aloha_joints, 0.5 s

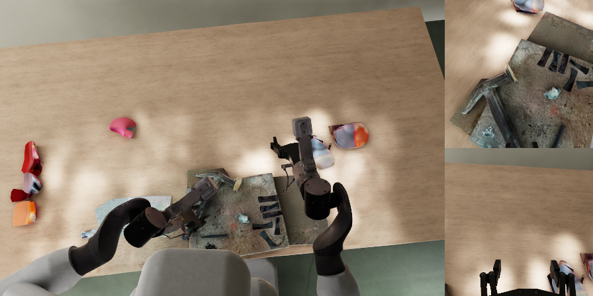R joints -7 18 -1 -126 24 62 -8, 467 -227 185, 81 10 -57, 14 -99 2, 71. L joints -20 45 53 -131 -68 68 28, 283 31 108, 29 -43 -86, -82 -57 1, 31. Camera 55 -48 1239, 35 1 -94, -3 -100 -2
[-0.348, 0.782, 0.929, -2.286, -1.179, 1.182, 0.483, 0.44, -0.115, 0.315, -0.010, -2.194, 0.428, 1.077, -0.147, 1.00]

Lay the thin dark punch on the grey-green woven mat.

[-0.614, 0.766, 1.310, -2.317, -1.351, 1.174, 0.633, 0.43, -0.115, 0.315, -0.010, -2.194, 0.428, 1.077, -0.147, 1.00]
